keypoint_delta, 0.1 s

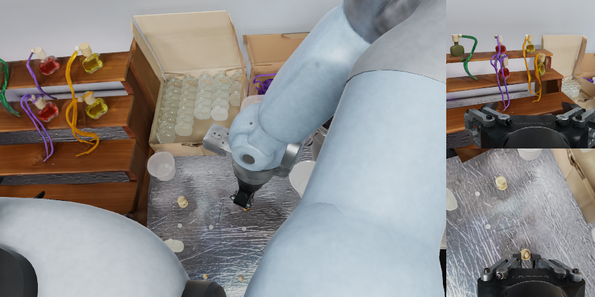R -92 814 387, -19 98 10, 45 -1 89, 16. L -490 653 381, 38 26 89, 92 -3 -38, 104. Camera 840, -14 83 54, 99 17 0

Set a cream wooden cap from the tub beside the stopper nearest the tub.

R500499500493501487507500515
